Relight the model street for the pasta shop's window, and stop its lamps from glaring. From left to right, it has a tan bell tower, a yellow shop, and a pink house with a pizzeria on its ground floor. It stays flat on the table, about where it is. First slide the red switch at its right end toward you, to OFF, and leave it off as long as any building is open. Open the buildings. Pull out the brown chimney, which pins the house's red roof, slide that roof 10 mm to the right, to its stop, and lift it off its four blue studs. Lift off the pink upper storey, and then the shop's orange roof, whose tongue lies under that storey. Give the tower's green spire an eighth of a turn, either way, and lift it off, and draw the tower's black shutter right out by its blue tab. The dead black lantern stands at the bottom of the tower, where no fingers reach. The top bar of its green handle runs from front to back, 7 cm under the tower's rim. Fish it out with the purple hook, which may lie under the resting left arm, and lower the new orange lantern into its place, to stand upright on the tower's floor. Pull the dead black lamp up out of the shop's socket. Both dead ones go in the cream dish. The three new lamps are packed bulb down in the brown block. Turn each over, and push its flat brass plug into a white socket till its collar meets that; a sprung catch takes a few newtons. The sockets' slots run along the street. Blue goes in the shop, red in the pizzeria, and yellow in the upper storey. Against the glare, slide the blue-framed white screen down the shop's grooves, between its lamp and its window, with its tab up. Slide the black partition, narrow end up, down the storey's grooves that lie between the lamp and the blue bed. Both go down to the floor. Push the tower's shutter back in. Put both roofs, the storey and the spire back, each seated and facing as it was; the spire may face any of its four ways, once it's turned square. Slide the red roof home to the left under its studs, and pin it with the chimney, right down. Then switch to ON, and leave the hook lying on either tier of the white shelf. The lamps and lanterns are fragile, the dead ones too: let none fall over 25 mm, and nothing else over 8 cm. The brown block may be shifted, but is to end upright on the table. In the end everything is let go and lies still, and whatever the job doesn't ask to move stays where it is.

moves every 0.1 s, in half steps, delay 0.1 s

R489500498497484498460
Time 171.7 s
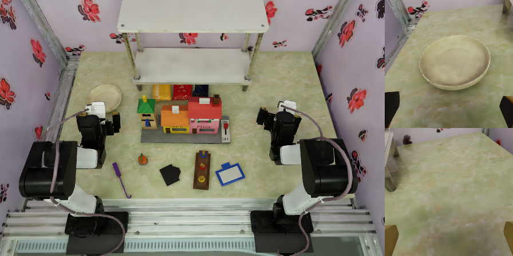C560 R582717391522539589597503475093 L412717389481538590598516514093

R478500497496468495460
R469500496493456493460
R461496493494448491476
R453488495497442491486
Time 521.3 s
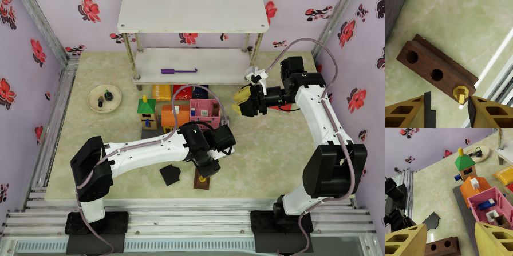C560 R531670368406534509521534592041 L513710334517598514548504413035

R502424458492506540500 L454532457474510535500
R504432466492506536500 L451524465481506528500
R508442460489506534500 L462522474485504522500
R505440467495504528500 L469520479489504519500
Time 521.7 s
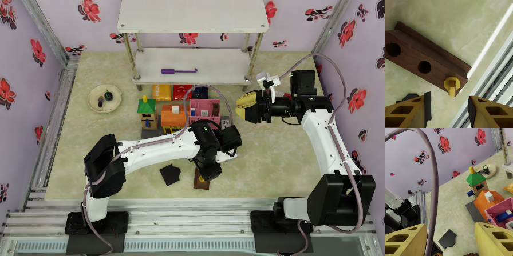C560 R532664361403517515521542588041 L512712330508600505544501410035

R504436476499502523500 L471520483490502518500
R503446481498502521500 L474520485492502516500
R505450482498502518500 L479516488494500513500
R505452482499502516500 L486508493494500508500
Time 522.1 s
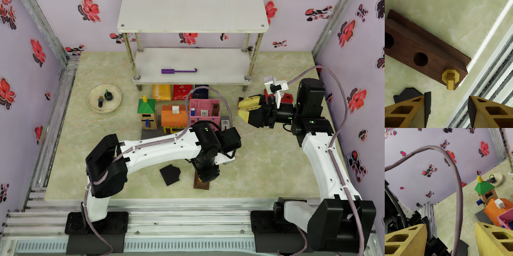C560 R533660357402506517518548586041 L510714328503600502543500410035

R505448482503502514500 L492504494
R505450482504504512500 L497502498
R505452479504504512500
R504456483504504508500
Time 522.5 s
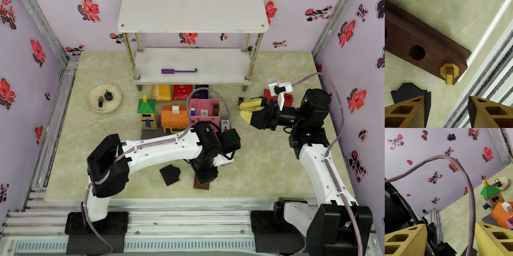C560 R533658355402500518516551585041 L508714327500600500543500410035

R502462489505504506500
R502466494505504503500
R501472496503504502500
R502478497
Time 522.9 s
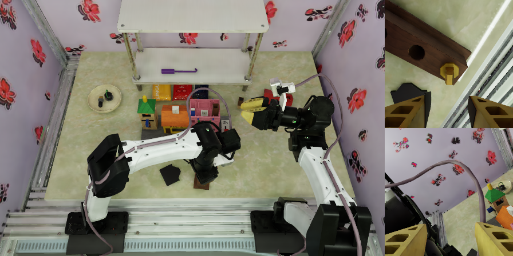C560 R533655353402498517514550585041 L508715327500600500543500410035

R501480498
R503482499
R502486504
R501488506
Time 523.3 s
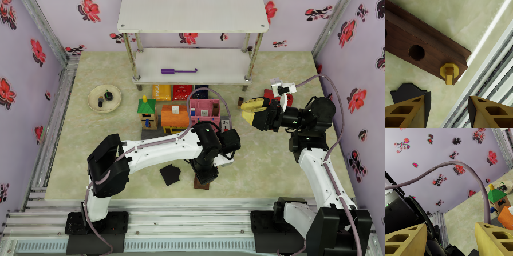C560 R534654352402498517514551585041 L508715327500600500543500410035

R501488506
R501488506
R501490503
R501494503
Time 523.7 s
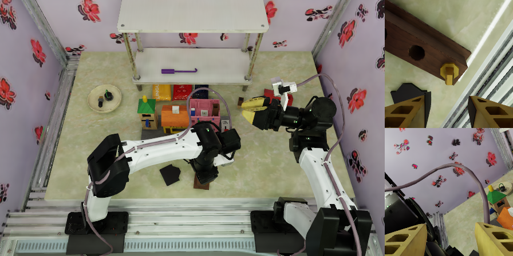C560 R534653352402497518514550585041 L508715327500600500543500410035

hold
hold
hold
hold
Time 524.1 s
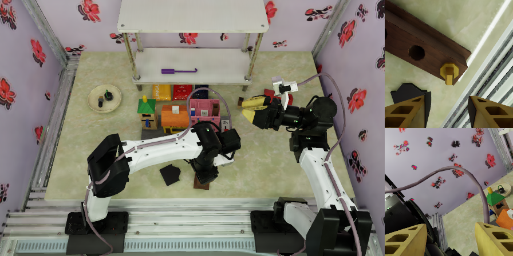C560 R534652353402497519515550585041 L508715327500600500543500410035

hold
L503516502501506498500
L503530502501510498500
L506534502501510498500
L502542501502510501500
L500542500502508501500
L498540499500506500500
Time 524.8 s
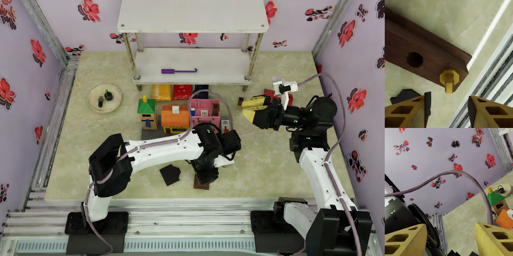C560 R534652353402497519515550585041 L509717328500600500540500408035

L498534499
L500532500
L500532500
L498534499
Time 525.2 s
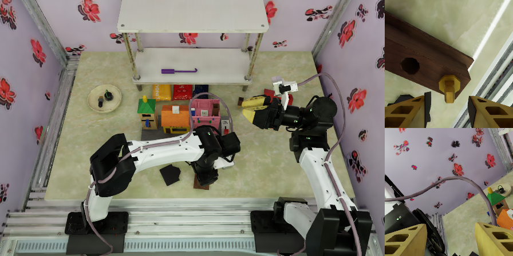C560 R534652353402497519515550585041 L509721328500600500538500408035

L497534498
L497528498
L497522498
L497518498
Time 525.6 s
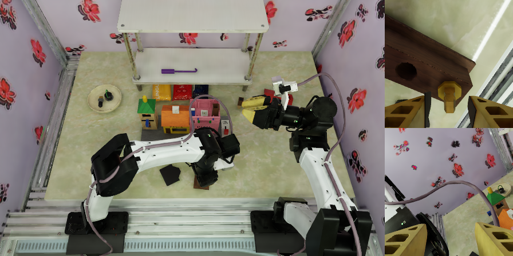C560 R534652353402497519515550585041 L509723328500600500538500408035

L497516498
L497512498
L500506500
L500504500
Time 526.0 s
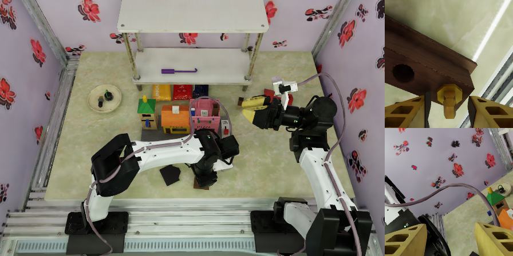C560 R534653353402497519515550585041 L509725328500600500538500407035

hold
hold
L498500499502500501466
L498500499502500501466
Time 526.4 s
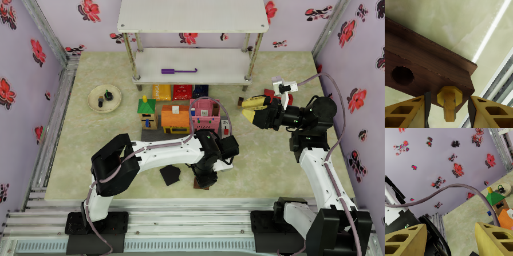C560 R534653353402497519515550585041 L509725328501600500537500407035

L498500499500500500486
L498500499502500501492
L498500499502500501492
L500500500502500501492
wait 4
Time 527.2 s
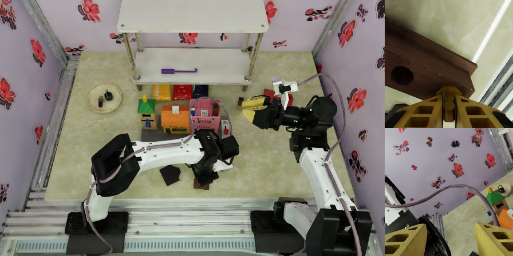C560 R534653353402497519515550585041 L509725328500600500537500407010

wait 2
L498472499
L497446498
L494416501498498499492
L494390505499498494492
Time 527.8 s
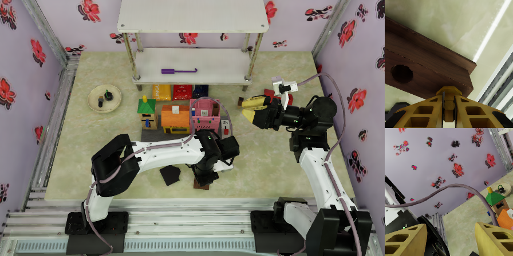C560 R534653353402497519515550585041 L509724328500600500537500407010

L491406506
L486406510497498479492
L483402515495498461492
L481396521494498448492
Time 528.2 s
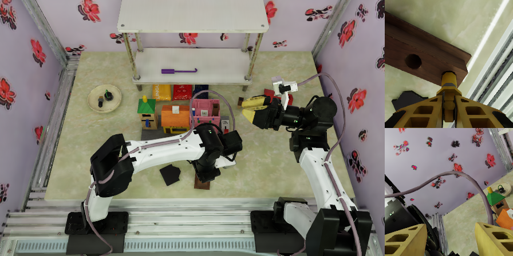C560 R534653353402497519515550585041 L509716328501600499537499407010

L484400528494498438492
L496412527496500435492
L506420526496502432492
L510420524498504428492
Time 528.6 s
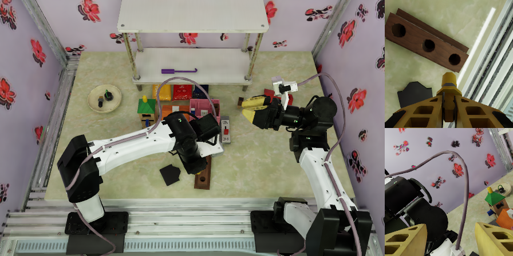C560 R534653353402497519515550585041 L503706330523597496539487409010

L513412528499504427492
L514406526501504423492
L515400527501506423492
R472508491 L515400525504506423492
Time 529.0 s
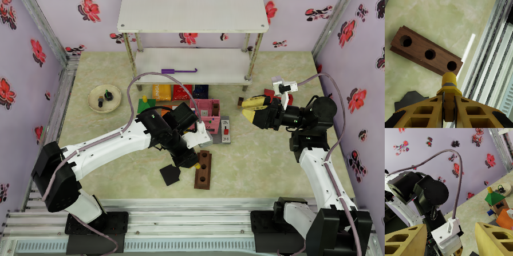C560 R534653353402497519515550585041 L501700333547588493537473411010

R446518480 L512398525504508423492
R450516481 L515412517507508440492
R445518477504504501500 L515412517508508442492
R441528484502510501500 L514412515510508442492
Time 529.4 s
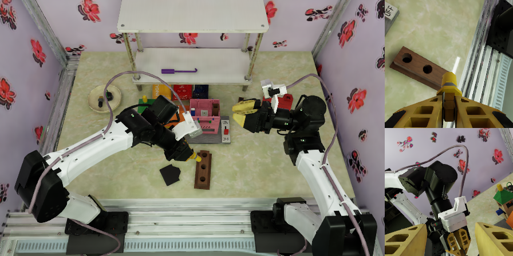C560 R527654350401497516512551585041 L500694336567573491530461413010

R433536481499508502500 L504414515509506443492
R431542480500508500500 L499404519508504438492
R434540487502512501500 L500392522508504431492
R457530492503512499500 L495390521506504427492
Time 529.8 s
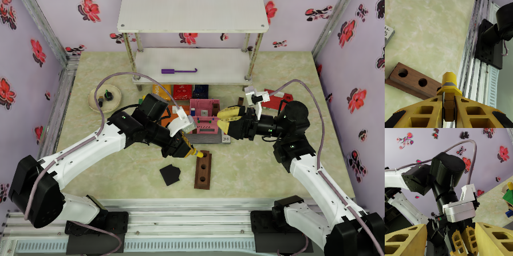C560 R515657345401497514510552585041 L499690338580559490523455414010

R482522502503514499500 L494386520507504425492
R500514510504514501500 L492380519510506425492
R504514505504510501500 L490374518511506423492
R503514499504506501500 L493386510516506438492
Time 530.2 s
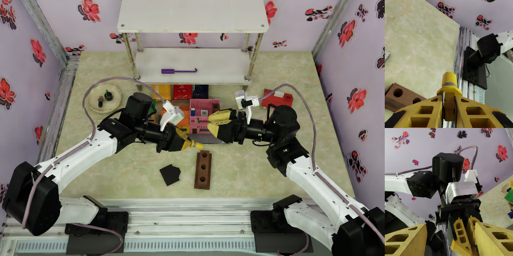C560 R511659345402497517513552584041 L498684342593536491513445417010

R502512497 L490388508518506442492
R503504495 L488388504520506446492
R502494494506500502500 L481396506518506449492
R502492494506498502500 L483410503520506460492
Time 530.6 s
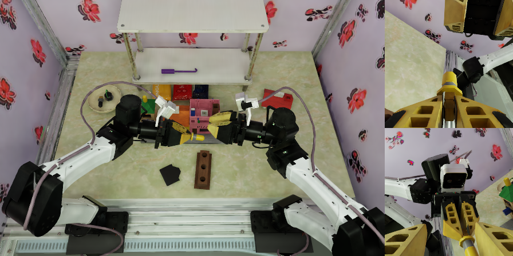C560 R511661346402498520516553584041 L498677345599514492502442419010

R501494496 L486420503519504465492
R499496497 L484432502516502470492
L482440505513502470492
L480442508513500470492
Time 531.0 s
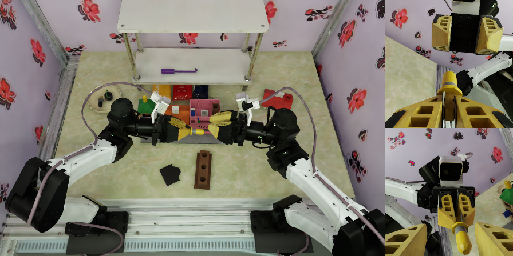C560 R511660345402497520516551585041 L498671345600500491493443418010

L478440507516500470492
L480444501515500474492
L481448497518498481492
L482456495517498485492
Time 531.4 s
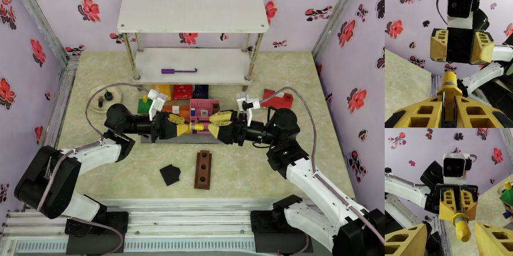C560 R511660345402496520516550585041 L497668347599490491487443419010

L482464498515498488492
L484470499513498492492
L484474502512496493492
L487480501511496495492
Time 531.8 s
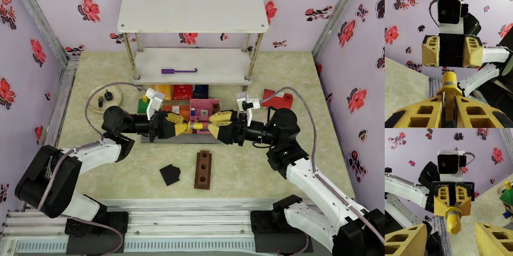C560 R511660345402496520516550585041 L496665346599487490485446417010

L492484497508498496492
L496486495507500497492
L496488495
L498492496
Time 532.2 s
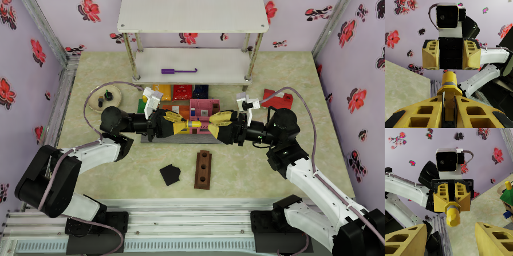C560 R511660345402496520515550585041 L495664347599486491485448416010

L498492499
hold
hold
hold
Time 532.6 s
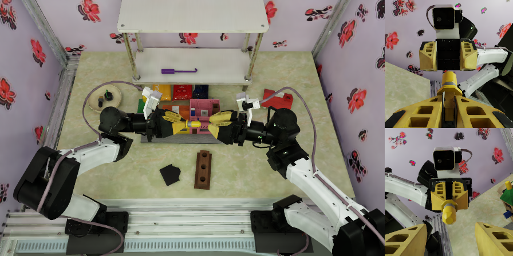C560 R511660345402496520515550585041 L495663346598486490484450415010

R483504500
R470508499502502501500
R468508500
R472506510503506502500
R479502517503510502500
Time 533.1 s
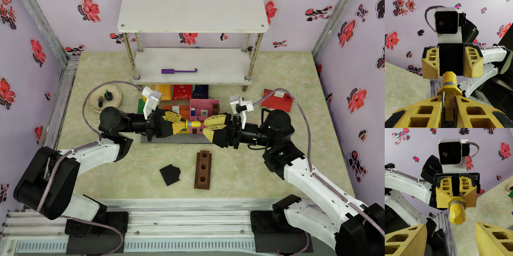C560 R507661343401497516512551585041 L495663346598486490484450415010

R479502517503510502500
R484498516503508502500
R485498514503508502500
R484496516503508502500
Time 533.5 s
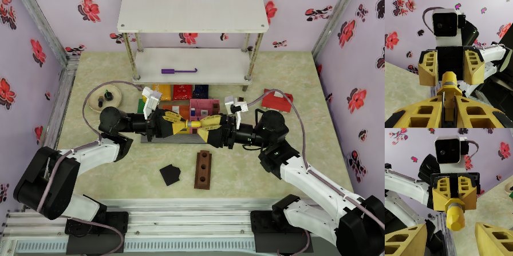C560 R504662343401497517513551585041 L495663346598486490484450415010

R481494514506508502500
R481494514506508502500
R488490514506508502500
R494486513505508503500
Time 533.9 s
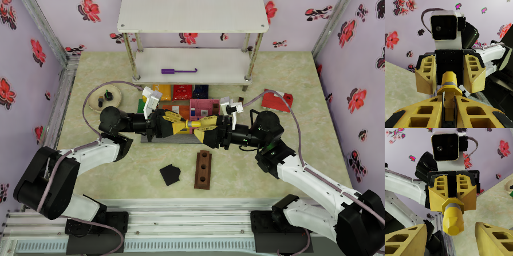C560 R502664344401498517514552584041 L495663346599486490484449415010

R498482513507506504500
R497482512507506504500
R498484511505506503500
R498486511505506503500
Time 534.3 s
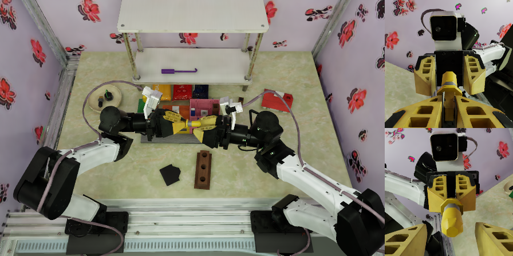C560 R501664344402497518514552585041 L495663346599486490484449415010

R497486508505504503500
R498486506
R498488503
R499488502
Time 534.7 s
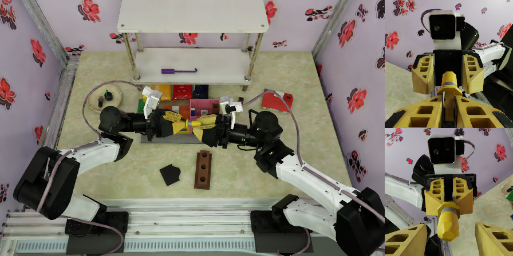C560 R501664345402497520515551585041 L495663346599486490484449415010

R499490502
R500494500
hold
hold
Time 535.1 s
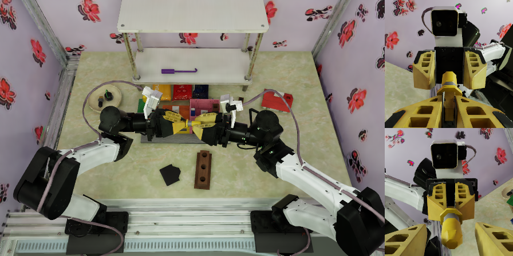C560 R501662345402495520515550585041 L495663346599486490484449415010

hold
R500502500498500499460
R500502500498500499460
R500502500498500499481
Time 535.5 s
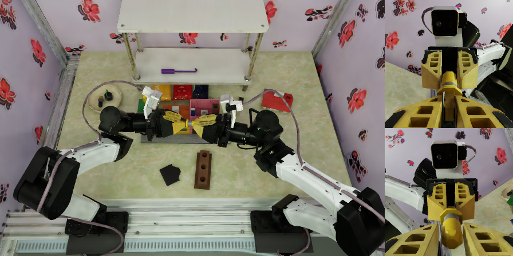C560 R501662345402495520515550585017 L495663346599486490484449415010

R499502497498498499486
R499502497498498499486
R499502497498498499486
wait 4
L500502500500500500525
L500502500500500500525
L500502500500500500520
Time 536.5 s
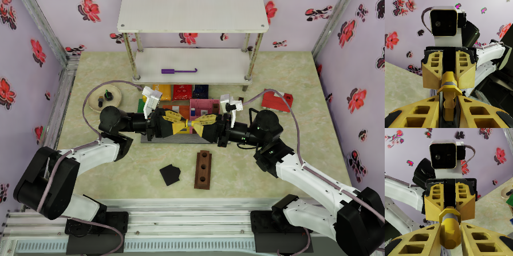C560 R501662346402496521516550585015 L495663346598486490484449415014

hold
hold
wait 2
R521498502503500495490 L473508501
R543498505504500491490 L446514502501500503500
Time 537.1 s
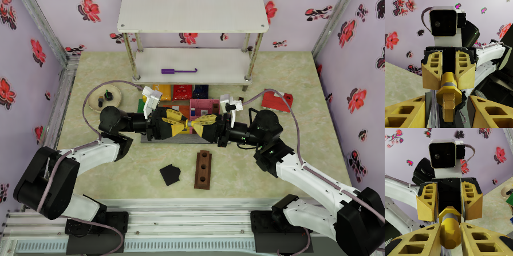C560 R501662345402496520516550585015 L495663347599486490484450415034

R540498513509494477490 L442532485500500514540
R528498519514490466490 L455552460500504529540
R509508518516484455490 L478558439499508538537
R504534522512482447490 L488564439499508540517
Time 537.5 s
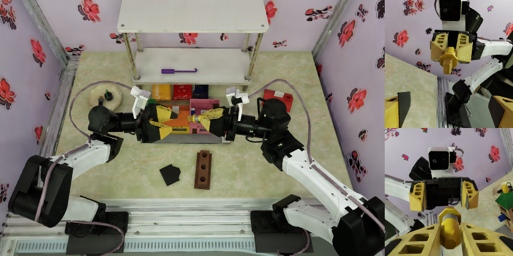C560 R506658349402504519519543588015 L487664346599491494491452413077

R508560524505484443490 L497584452490506544509
R511566522503484442490 L501594455485506548500
R514562519503484442490 L499590448488504550500
R516558518506484441490 L497584437491504549500
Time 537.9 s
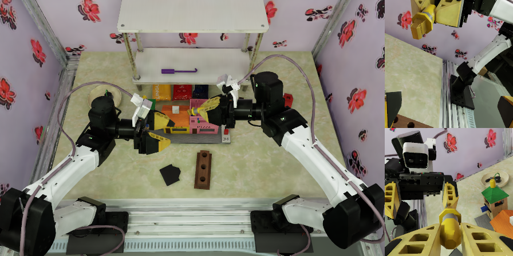C560 R505659355404526514522530593015 L485670342599508494499453412089

R518558520507486440490 L493580435493504549500
R519562518507486440490 L491578438495504547500
R521564519506486438490 L492570444496502545500
R523564520506486438490 L492562448500502543500
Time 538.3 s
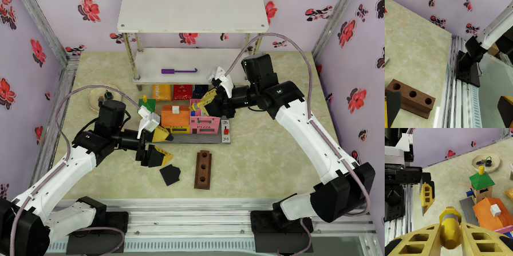C560 R506661361413548511522517596015 L485680334595531494510452413089

R521566522506484438490 L490554454501502542500
R521568522506484438490 L490550462501502542500
R524574529504486437490 L491548467501502542500
R525578531504486437490 L490548472502502540500
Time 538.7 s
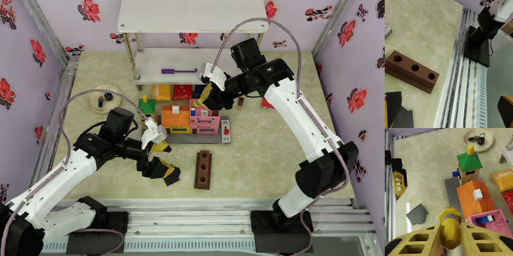C560 R506665368427568510518504598015 L484689329586550494520456413089

R526588540504486440490 L490548476500502539500
R527594545504486440490 L490548483500500539500
R525582534501490452490 L492536487499502530500
R522582535500490457490 L494534491498502528500
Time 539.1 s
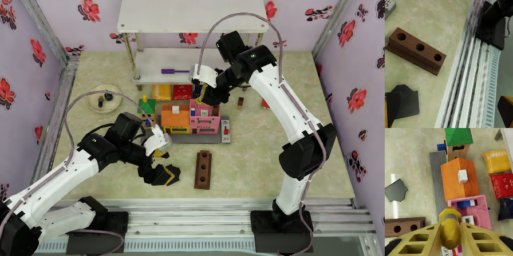C560 R507673375444582511513495599015 L483694326577564495527461412089

R521582536501492460490 L494532491498502525500
R518588548502490458490 L497534491499502526500
R516574533499492466490 L498526489498504521500
R516582523491494467490 L496530492498502525500
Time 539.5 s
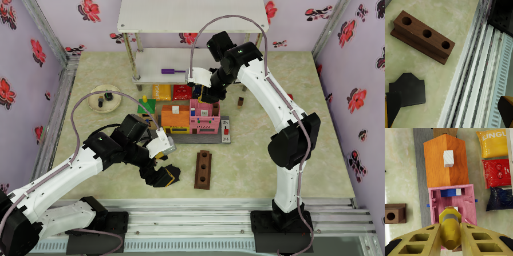C560 R509683384459590513507488599015 L482699326567574497532467411089

R517588514486494467490 L496534495497502529500
R513574509486496474490 L497530493496502524500
R514584497477496473490 L495534497496500527500
R516582487472498474490 L491538499498500532500
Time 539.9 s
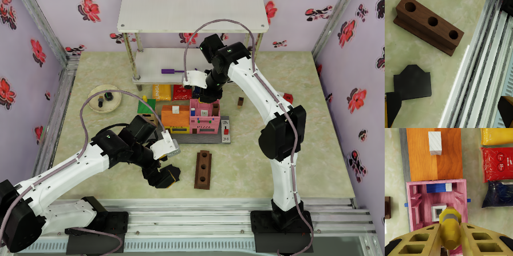C560 R509692389469594512504489599015 L481703327558581498536472411089

R513564485476498479490 L493544503497500537500
R515552478481498482490 L492548504496500541500
R517534475486498485490 L488550507498498542500
R516526477486498488490 L487550508498498542500
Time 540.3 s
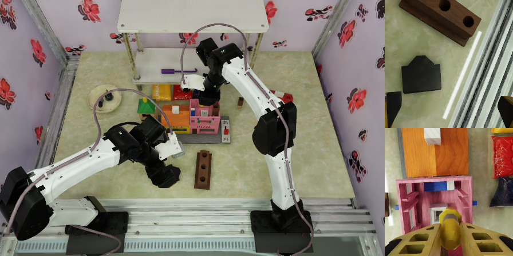C560 R509698390474596506503494600015 L481708329546589498539478411089

R515526478488498489490 L484550509498498542500
R515524478488498489490 L484548509498496542500
R513524480488498489490 L487534501498496532500
R511522483490498490490 L485532497496496531500
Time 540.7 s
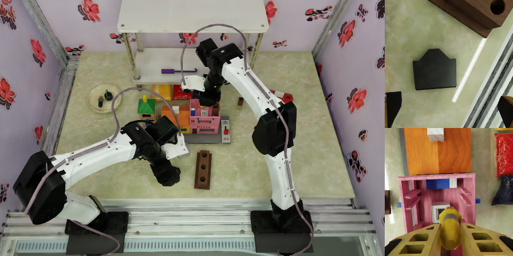C560 R510699389475597505502495600015 L481716333527596500542488410089

R506522487492500494490 L485530497497496529500
R504516493495500497490 L485532497496498531500
R501510498 L487528491495498525500
L485524490494498523500
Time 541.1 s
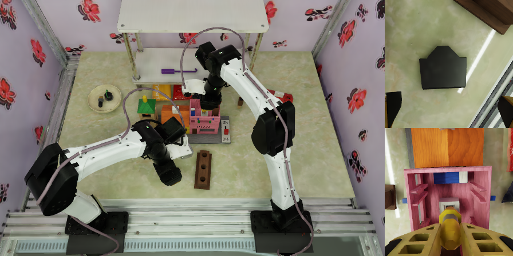C560 R511701387479598501502500600015 L480719335517599501544494410089

L485522490495496521500
L487524491494498523500
L488526489493498524500
R498498503 L488526489493498524500
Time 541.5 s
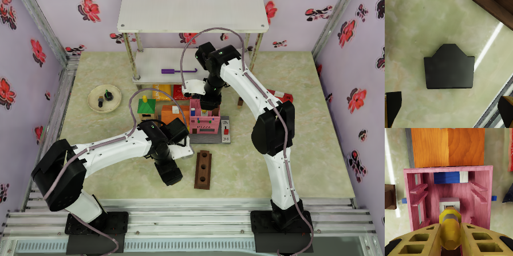C560 R511702387479598501502500600015 L479722336510599502544498410089

L487520487494498520500
L487514484493498517500
L486510481494498513500
L489510480492498512500
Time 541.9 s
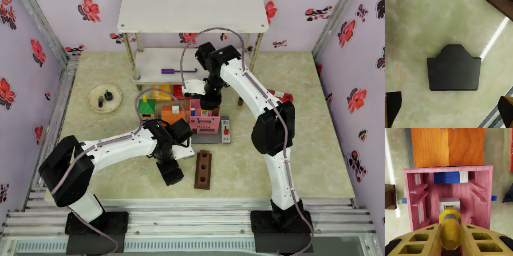C560 R511702387479598501502500600015 L479723337505600503544500410089

L487510479492498512500
L487510479492498512500
L490510483493498510500
R499496502 L493506488496498507500
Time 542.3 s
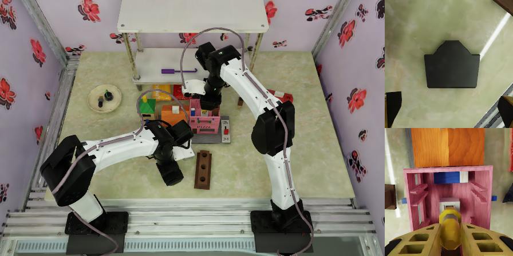C560 R511702387479598500502500600015 L479724335503600501545500411089

L496502495
hold
hold
hold
